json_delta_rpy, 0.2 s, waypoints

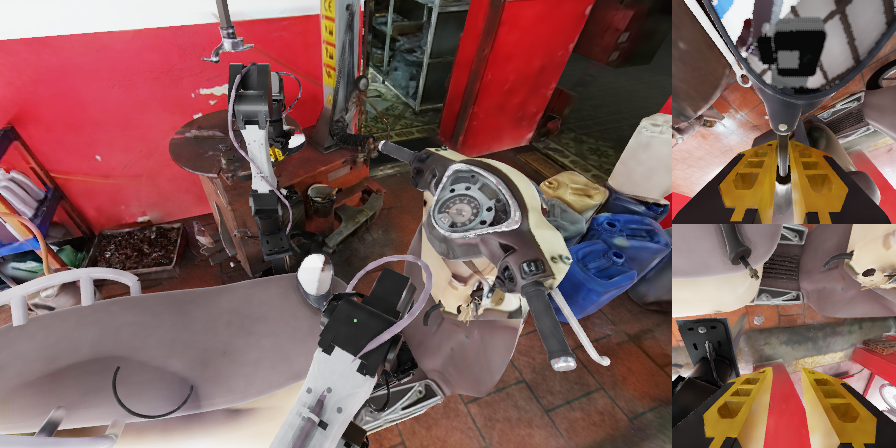R 116 -238 150, 30 7 -95, 95 2 30, 28. L 81 562 90, -4 -8 -100, 81 -58 1, 10. Camera -31 -416 718, 22 68 -70, 95 -31 0

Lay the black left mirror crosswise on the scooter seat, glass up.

{"right": {"position": {"x": -0.1, "y": -0.1, "z": -0.1}, "rotation": {"roll": 0.0, "pitch": 0.0, "yaw": 0.1}}, "left": {"position": {"x": 30.4, "y": -46.7, "z": 19.0}, "rotation": {"roll": 2.0, "pitch": -1.4, "yaw": -24.2}, "grip": 0.00}}
